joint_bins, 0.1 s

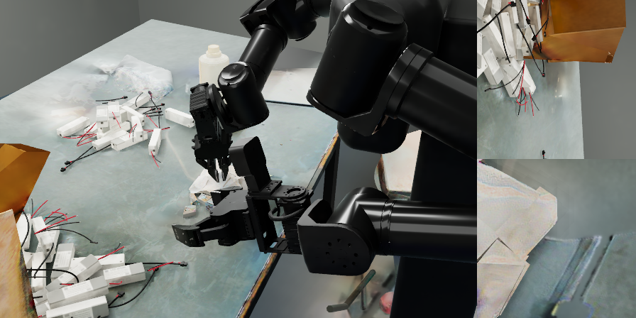R joints 113 -151 -71 -110 -163 -65 -79, 357 -143 45, -6 -25 -97, -92 -36 16, 9. L joints 73 11 8 -149 9 3 -3, 255 230 199, 95 -15 -28, -15 -99 -1, 107. Camera -115 939 753, 32 -81 -49, -93 -37 0

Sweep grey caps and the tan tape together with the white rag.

127 135 129 123 129 131 130 0 128 128 128 128 128 128 128 255
